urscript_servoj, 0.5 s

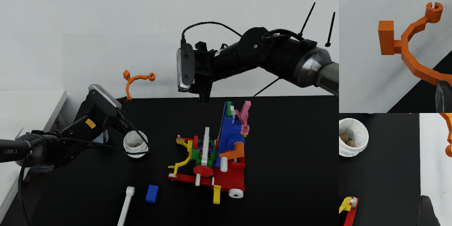R joints 27 109 -96 28 39 -91, 449 2 295, 49 56 -67, 81 0 59, 40. L joints -4 105 -43 33 -48 8, 457 168 217, 85 -48 -23, -53 -72 -46, 7. Camera 20 25 635, 68 3 -73, -1 -100 -4
servoj([0.4692, 1.8971, -1.6703, 0.4913, 0.6722, -1.5947]) # right
rq_move(153) # right
servoj([-0.0691, 1.8285, -0.7587, 0.5719, -0.8460, 0.1450]) # left
rq_move(236) # left

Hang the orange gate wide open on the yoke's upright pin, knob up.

rq_move(152) # right
servoj([-0.2949, 1.7575, -0.6344, 0.1958, -0.8675, 0.4722]) # left
rq_move(255) # left
